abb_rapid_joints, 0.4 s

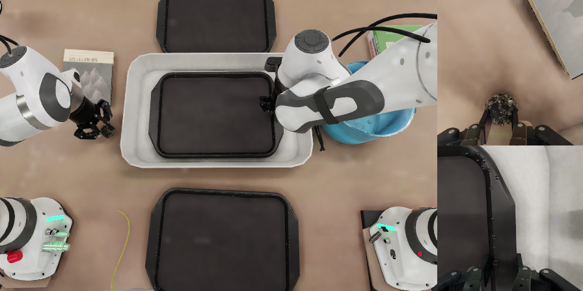R joints 52 21 -8 -135 9 155 37, 364 -178 27, -1 -1 -100, 3 -100 1, 35. L joints -34 7 5 -162 -51 161 -39, 290 369 24, -12 -21 -97, 87 -49 0, 29. Camera 1 3 860, 28 1 -96, 2 -100 0
T_ROB_R: MoveAbsJ [51.7,20.8,-7.8,-135.2,8.6,155.0,36.6], vmax, fine, tool0;
T_ROB_R: g_MoveTo 35.3;
T_ROB_L: MoveAbsJ [-34.1,6.6,5.4,-162.1,-51.0,161.3,-39.0], vmax, fine, tool0;
T_ROB_L: g_MoveTo 29.1;

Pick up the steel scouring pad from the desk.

T_ROB_R: MoveAbsJ [51.4,21.5,-7.7,-135.6,8.9,156.7,36.1], vmax, fine, tool0;
T_ROB_R: g_MoveTo 0.0;
T_ROB_L: MoveAbsJ [-34.1,6.3,5.5,-162.4,-50.4,161.1,-39.5], vmax, fine, tool0;
T_ROB_L: g_MoveTo 0.4;
